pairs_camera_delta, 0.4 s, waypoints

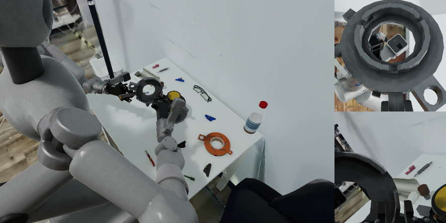R -28 -63 933, -8 -80 60, 89 21 41, 20. L -167 -80 926, 84 23 -49, -12 -81 -58, 16. Camera 878, 0 -63 -78

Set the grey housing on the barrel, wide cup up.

R: position x=+3 y=-3 z=+3 rotation rx=-0.1 ry=+1.5 rz=-1.5 grip=+1 | L: rotation rx=+0.0 ry=+0.1 rz=+0.1 grip=-16
